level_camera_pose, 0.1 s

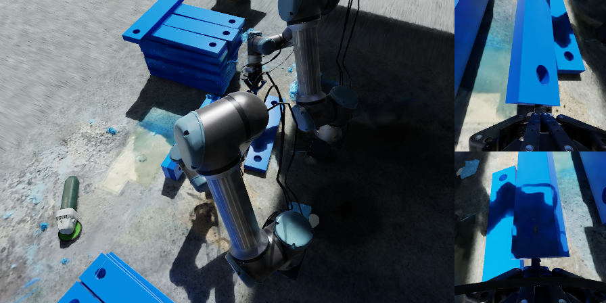R 158 1104 1119, 6 89 -46, -88 26 39, 0. L -56 1101 626, 38 89 26, 89 -27 -37, 0. Camera 1212, 0 83 55, 100 0 0
R539776530506589454412526539000 L486775406538589526589473463000

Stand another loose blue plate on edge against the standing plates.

R525777522475591467409489540000 L471775403507591541591511460000
